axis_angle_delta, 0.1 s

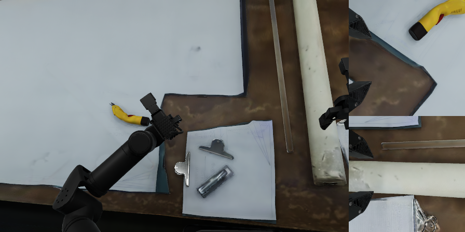R 472 -321 186, -1 0 -100, 3 -100 0, 59. L 494 263 97, 33 21 -92, 62 -78 4, 75. Camera 151 3 990, 39 24 -89, 10 -97 -22

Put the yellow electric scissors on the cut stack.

right position: 0.2 -0.7 0.4; rotation: -0.03 0.14 -0.99 0.5; gripper: 6.0
left position: 1.9 5.9 0.3; rotation: -0.04 0.11 0.99 13.7; gripper: 7.4
